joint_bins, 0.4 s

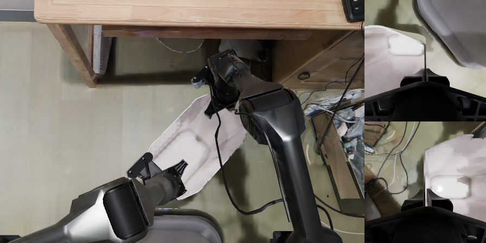R joints 17 170 -108 -9 55 -24, 356 -230 -247, -29 -24 -93, -72 69 4, 4. L joints -67 155 -77 -4 21 -111, 133 -33 -227, -3 4 -100, -72 69 5, 3. Camera 151 0 850, 15 -8 -99, 0 -100 8

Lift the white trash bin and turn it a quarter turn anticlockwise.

133 131 120 125 131 122 2 124 129 123 125 132 114 1
